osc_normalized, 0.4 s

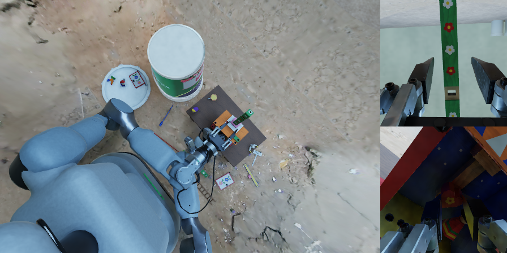R 509 -24 214, 98 -10 -19, 7 -70 72, 24. L 484 -21 396, 97 5 -24, -4 100 4, 43. Camera 274 3 1205, 9 11 -99, 77 -64 0

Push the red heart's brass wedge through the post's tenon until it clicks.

[0.000, 0.000, 0.000, 0.000, 0.000, 0.000, 1.00, 0.001, -0.019, -0.013, -0.051, 0.011, 0.033, 0.18]
